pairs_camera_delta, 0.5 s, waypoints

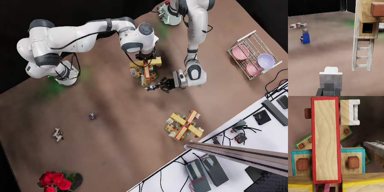R 10 -242 1126, 1 22 98, 99 -11 1, 6. L 97 -70 1235, -96 17 23, -11 -96 25, 13. Camera 1329, 0 -23 -97

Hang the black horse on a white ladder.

R: position x=+0 y=+1 z=+0 rotation rx=+0.0 ry=+0.0 rz=+0.6 grip=-6 | L: position x=+1 y=-10 z=+17 rotation rx=-1.5 ry=-0.2 rz=-0.3 grip=-13
